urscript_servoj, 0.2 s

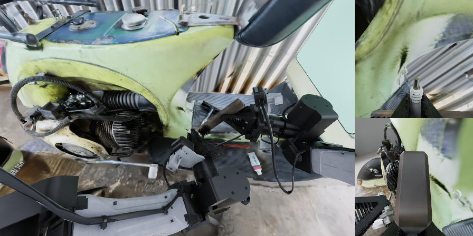R joints 5 87 37 46 -68 11, 333 -120 223, 29 96 -4, 92 -29 -26, 11. L joints -71 113 61 41 -85 -59, 294 -25 188, 97 23 -3, 18 -65 74, 11. Camera 70 16 553, 61 1 -79, 1 -100 0
servoj([0.0952, 1.5241, 0.6524, 0.8063, -1.1944, 0.1972]) # right
rq_move(225) # right
servoj([-1.2359, 1.9798, 1.0702, 0.7123, -1.4782, -1.0259]) # left
rq_move(225) # left

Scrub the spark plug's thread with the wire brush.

servoj([0.1014, 1.5138, 0.6482, 0.7726, -1.2144, 0.1981]) # right
rq_move(255) # right
servoj([-1.2288, 1.9782, 0.9618, 0.7842, -1.4656, -1.0881]) # left
rq_move(255) # left
